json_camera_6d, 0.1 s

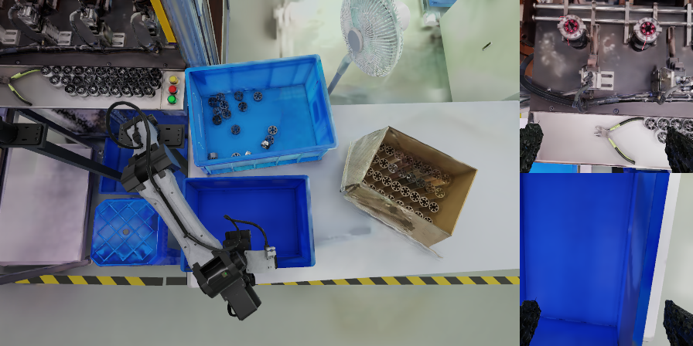R -38 223 731, 21 9 97, 10 99 -12, 93. L -840 -456 603, -5 -29 95, 100 0 5, 94. Camera 851, 4 -20 -98
{"right": {"position": [-0.038, 0.223, 0.731], "rotation": [0.971, -0.126, -0.202, 0.104, 0.987, -0.119], "gripper": 0.093}, "left": {"position": [-0.840, -0.456, 0.603], "rotation": [0.013, -0.956, -0.294, 0.998, -0.003, 0.055], "gripper": 0.094}}

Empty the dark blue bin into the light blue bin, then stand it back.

{"right": {"position": [-0.046, 0.214, 0.737], "rotation": [0.980, -0.107, -0.169, 0.097, 0.993, -0.066], "gripper": 0.094}, "left": {"position": [-0.840, -0.456, 0.603], "rotation": [0.013, -0.956, -0.294, 0.998, -0.003, 0.055], "gripper": 0.094}}
